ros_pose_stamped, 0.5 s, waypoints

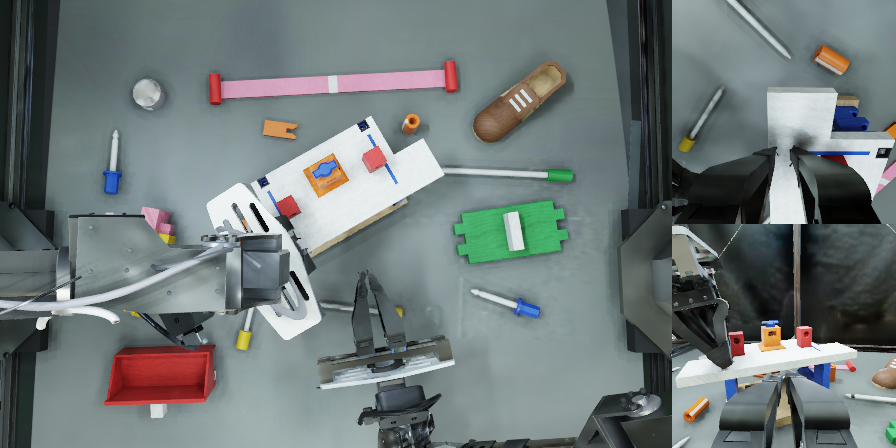R 2 -36 108, 98 20 7, 20 -98 -2, 0. L 41 46 113, 10 -13 -99, 86 51 2, 8. Camera 24 -4 714, 7 0 -100, 0 -100 -1
right_pose: {position: {x: 0.0019, y: -0.0363, z: 0.1082}, orientation: {x: -0.678, y: -0.060, z: -0.728, w: 0.080}}
right_gripper: {position: 0.0000}
left_pose: {position: {x: 0.0410, y: 0.0461, z: 0.1132}, orientation: {x: 0.494, y: 0.866, z: -0.031, w: 0.075}}
left_gripper: {position: 0.0084}

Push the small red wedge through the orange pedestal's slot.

right_pose: {position: {x: -0.0001, y: -0.0363, z: 0.1142}, orientation: {x: -0.679, y: -0.062, z: -0.727, w: 0.083}}
left_pose: {position: {x: 0.0410, y: 0.0481, z: 0.1532}, orientation: {x: 0.492, y: 0.867, z: -0.030, w: 0.075}}
left_gripper: {position: 0.0300}
